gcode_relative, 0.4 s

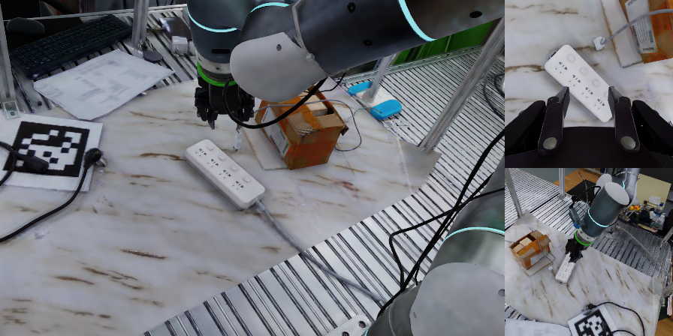R 550 -24 166, 15 -33 -93, -53 -82 20, 47. Camera -21 472 794, 49 -53 -70, -55 -81 23

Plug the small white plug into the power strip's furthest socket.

G91 G1 X14.0 Y-3.2 Z-11.3 A-4.7 B-3.6 C-7.2 S46.9
